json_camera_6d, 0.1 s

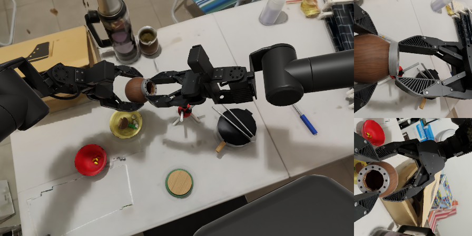R -69 -84 676, -89 0 47, 22 -88 41, 55. L -106 -79 714, 71 4 70, 4 99 -11, 80. Camera 862, 0 -31 -95
{"right": {"position": [-0.069, -0.084, 0.676], "rotation": [-0.410, -0.466, -0.784, 0.220, -0.885, 0.411], "gripper": 0.055}, "left": {"position": [-0.106, -0.079, 0.714], "rotation": [0.700, -0.106, -0.707, 0.043, 0.993, -0.107], "gripper": 0.080}}

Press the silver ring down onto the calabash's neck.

{"right": {"position": [-0.066, -0.084, 0.675], "rotation": [-0.412, -0.466, -0.783, 0.220, -0.885, 0.410], "gripper": 0.013}, "left": {"position": [-0.099, -0.080, 0.710], "rotation": [0.685, -0.094, -0.723, 0.030, 0.994, -0.101], "gripper": 0.038}}
